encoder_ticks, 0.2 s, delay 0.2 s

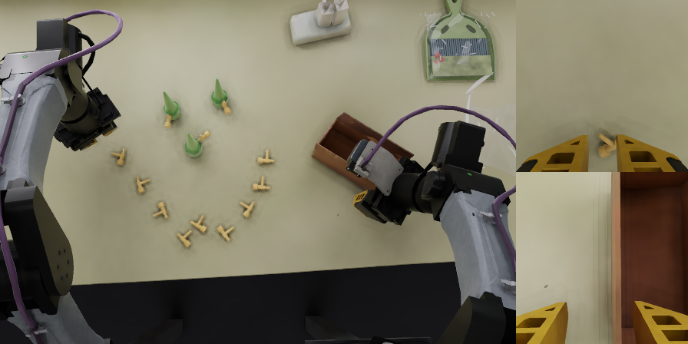R joints -17 93 50 -40 -29 -71, 290 -217 54, 24 43 -87, 83 -55 -4, 39. L joints 5 123 93 -62 0 -30, 394 241 48, -3 -1 -100, 56 -83 -1, 14. Camera 150 -10 882, 20 -3 -98, -2 -100 2
1852,3108,2615,1592,1719,1235,39,2104,3443,3106,1338,2051,1712,14

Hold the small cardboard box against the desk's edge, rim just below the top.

1858,3111,2602,1646,1726,1251,0,2104,3469,3084,1410,2047,1712,13
